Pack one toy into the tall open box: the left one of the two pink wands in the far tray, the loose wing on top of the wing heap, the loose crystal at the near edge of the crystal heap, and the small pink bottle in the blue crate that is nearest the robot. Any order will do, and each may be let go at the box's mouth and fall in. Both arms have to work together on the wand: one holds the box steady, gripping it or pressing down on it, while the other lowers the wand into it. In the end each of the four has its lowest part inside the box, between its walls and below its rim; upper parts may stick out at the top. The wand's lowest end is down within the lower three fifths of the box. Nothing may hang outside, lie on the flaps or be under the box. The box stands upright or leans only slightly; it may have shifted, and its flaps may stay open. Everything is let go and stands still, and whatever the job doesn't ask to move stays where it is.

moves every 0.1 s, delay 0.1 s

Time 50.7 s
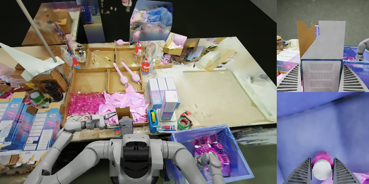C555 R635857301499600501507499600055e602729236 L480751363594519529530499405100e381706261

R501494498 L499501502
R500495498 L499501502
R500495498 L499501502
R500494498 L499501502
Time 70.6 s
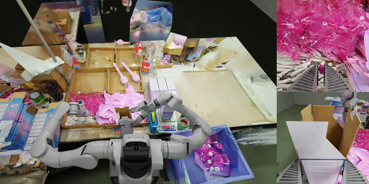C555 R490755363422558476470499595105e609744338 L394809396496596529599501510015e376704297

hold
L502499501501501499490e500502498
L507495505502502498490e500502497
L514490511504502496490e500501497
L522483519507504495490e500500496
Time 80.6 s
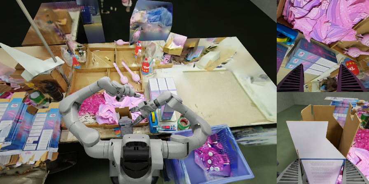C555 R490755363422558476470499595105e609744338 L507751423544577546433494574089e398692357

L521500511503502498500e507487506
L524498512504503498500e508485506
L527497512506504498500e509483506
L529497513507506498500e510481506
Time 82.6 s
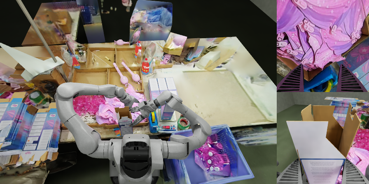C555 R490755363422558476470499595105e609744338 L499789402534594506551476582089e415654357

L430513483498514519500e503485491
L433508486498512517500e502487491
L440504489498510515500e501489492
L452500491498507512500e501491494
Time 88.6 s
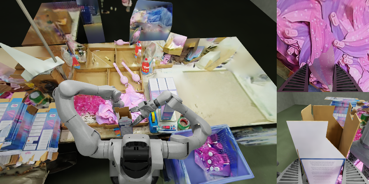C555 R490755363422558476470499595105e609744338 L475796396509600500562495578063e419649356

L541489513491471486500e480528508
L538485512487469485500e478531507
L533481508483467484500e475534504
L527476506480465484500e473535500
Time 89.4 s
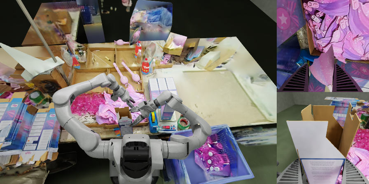C555 R490755363422558476470499595105e609744338 L504767402563576485484532593062e400672355

L493453499472475482500e475528483
L487452498473479482500e477525480
L481453499476483483500e480521480
L479454499479486484500e483517480
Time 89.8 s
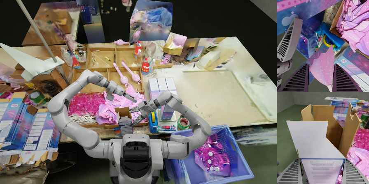C555 R490755363422558476470499595105e609744338 L502742402586549484474568569062e391681347

L479458498482488486500e486513481
L480466498486491489500e489510484
L483477499490494492500e493507489
L489489499493497495500e496505494
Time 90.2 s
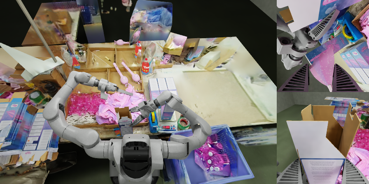C555 R490755363422558476470499595105e609744338 L496725402595529488481583552062e386685341

L494498500497499499500e499502498
L497502500
L498503500
L499504500
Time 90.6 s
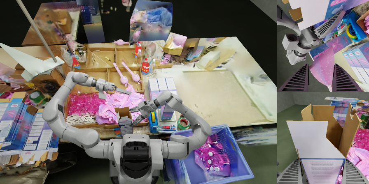C555 R490755363422558476470499595105e609744338 L494724401595528488482585550062e385685340

L499504500
L499503500
L499502500
hold
L501501500e500501500
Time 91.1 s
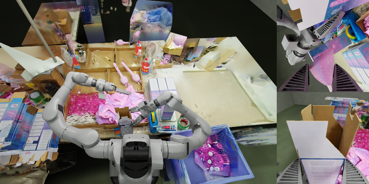C555 R490755363422558476470499595105e609744338 L494724401595528488481585549062e385686340

L504499499499500498500e499503500
L508497498499500497500e499507499
L512494498499499496500e498510499
L516494495499499494500e498513498
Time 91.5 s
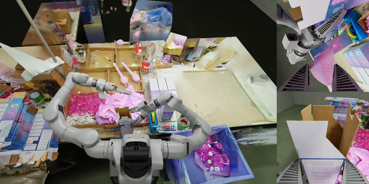C555 R490755363422558476470499595105e609744338 L496723401596525489483586548062e385688340

L517494495498499493500e498516497
L517492495497498493500e498518496
L519491494496497493500e497521495
L518490494495497492500e497523493
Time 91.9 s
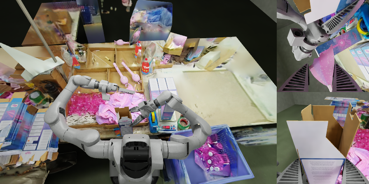C555 R490755363422558476470499595105e609744338 L503718400598515491491588546062e384694338

L516490494494496491500e497524491
L513488494493495491500e496525488
L509488495491495492500e496526485
L506489495490494492500e496525483
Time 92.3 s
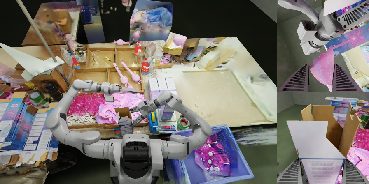C555 R490755363422558476470499595105e609744338 L508710398600502497499592538062e382703333

L503490495489494492500e495525479
L498493494487494493500e495523477
L494494494486494494500e495522474
L492497492484495496500e495520472
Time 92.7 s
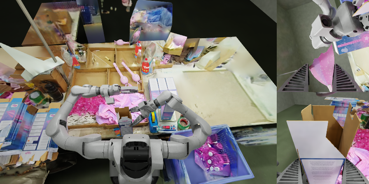C555 R490755363422558476470499595105e609744338 L507703396599492506506597525062e381712324

L489501491483495497500e495517470
L488502488484496497500e495513468
L487506485483497498500e496510468
L487508482482498499500e496507467
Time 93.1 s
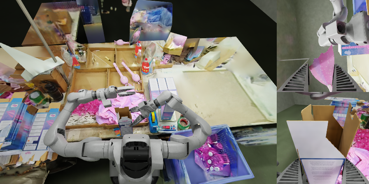C555 R490755363422558476470499595105e609744338 L501700391599490514509599505062e379717312

L487510479482500500500e497504468
L488511476483501501500e497500469
L489509473484502502500e497497469
L491510470484503502500e498495471
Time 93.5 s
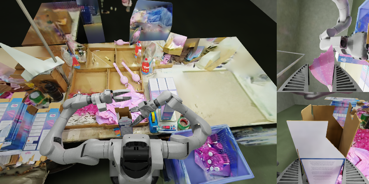C555 R490755363422558476470499595104e609744338 L495701382599494515508598484062e377717300

L492510470485503503500e498493473
L493510469486504503500e498492475
L495508469487505503500e499491479
L496506471488505502500e499490482
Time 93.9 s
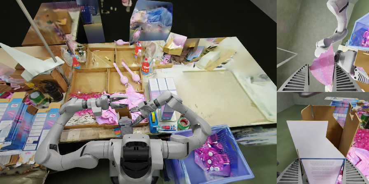C555 R490755363422558476470499595104e609744338 L492703369600501510503594467062e377714290

L497505474490504502500e499490484
L497505477491504502500e500491487
L498504480492504502500e500493491
L499502486495503501500e500495493
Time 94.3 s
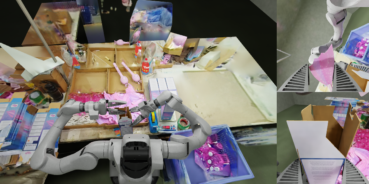C555 R490755363422558476470499595104e609744338 L490704359600504503498590456062e377711285

L500501492497502501500e500497496
L501500496e500499498
L501499498
hold
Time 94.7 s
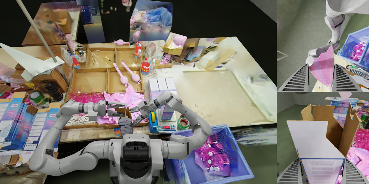C555 R490755363422558476470499595104e609744338 L490705357600505502496589455062e377710284

hold
hold
hold
hold
hold
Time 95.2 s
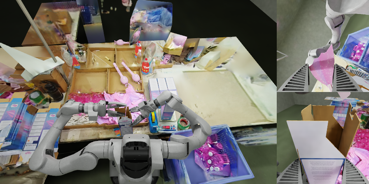C555 R490755363422558476470499595104e609744338 L490704357600505502496589454062e377710283

hold
L501501500497499498500e501504495
L502502498490496493500e503510485
L503504498481493487500e506515470
L502507499473490483500e511517456
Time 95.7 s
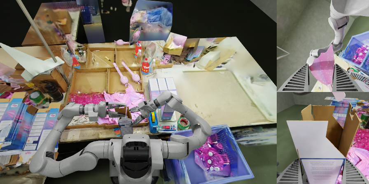C555 R490755363422558476470499595104e609744338 L491705357600496506507582443062e379713276

L500508502467487480500e517514444
L496510506464484478500e524507434
L491513510463481479500e530496430
L487515513464480481500e535484431
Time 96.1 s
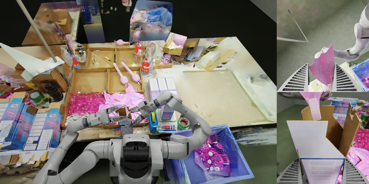C555 R490755363422558476470499595104e609744338 L490708359591477534540541418062e387715255

L485517514467481484500e537476439
L484518513473482488500e535472451
L486516510479486491500e529474464
L491512506487491495500e518482479
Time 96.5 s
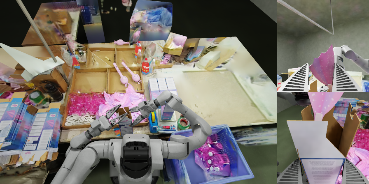C555 R490755363422558476470499595104e609744338 L485714364575479562564500423062e398708235

L495505503495496498500e508491491
L499502500
hold
hold
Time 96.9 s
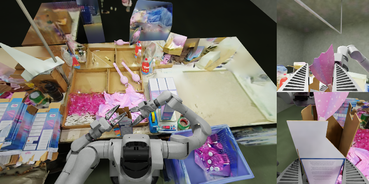C555 R490755363422558476470499595104e609744338 L484715365573481566566495425062e402705231

hold
hold
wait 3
L499500500500500500528
L499500500500500500528
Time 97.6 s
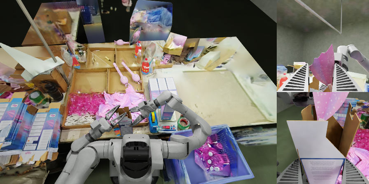C555 R490755363422558476470499595104e609744338 L484715365573481566566495425072e402705231

L499499501500500500517
L499499501
L500493500500500500525
L500488500500500500524
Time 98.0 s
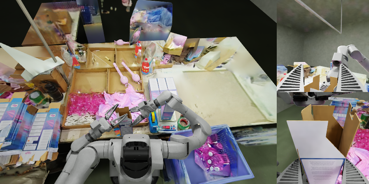C555 R490755363422558476470499595104e609744338 L483714365573481566566496425099e402704231

L501486500500500500513
L501486500e505496495
L500488500e506498495
L500494500
